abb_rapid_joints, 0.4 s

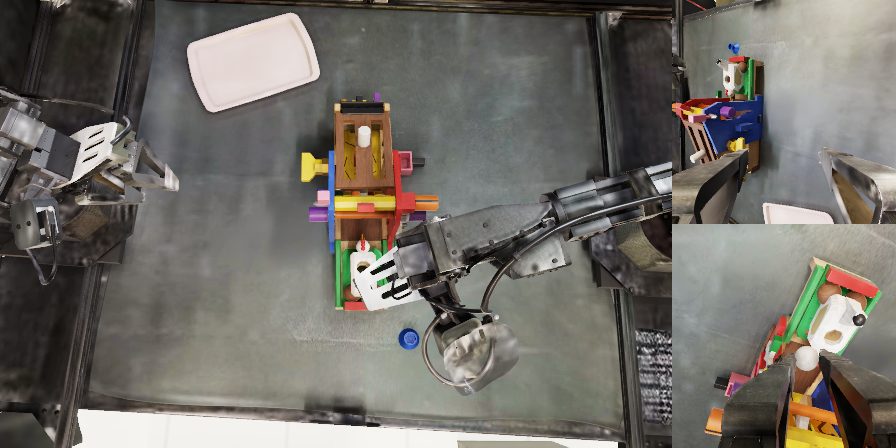R joints 18 14 -5 -4 80 -99, -110 -55 174, 5 4 -100, -46 89 2, 14. L joints -12 -56 49 1 63 71, -33 268 232, -12 -55 -82, -11 83 -54, 62. Camera -225 26 863, 25 2 -97, 5 -100 0
T_ROB_R: MoveAbsJ [17.6,13.8,-5.5,-4.2,79.9,-99.5], vmax, fine, tool0;
T_ROB_R: g_MoveTo 13.8;
T_ROB_L: MoveAbsJ [-12.0,-56.3,48.5,1.2,63.2,71.1], vmax, fine, tool0;
T_ROB_L: g_MoveTo 61.8;

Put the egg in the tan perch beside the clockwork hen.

T_ROB_R: MoveAbsJ [13.1,21.6,-10.1,-1.5,77.8,-96.6], vmax, fine, tool0;
T_ROB_R: g_MoveTo 9.9;
T_ROB_L: MoveAbsJ [-11.9,-53.7,48.3,0.9,62.9,71.7], vmax, fine, tool0;
T_ROB_L: g_MoveTo 62.4;
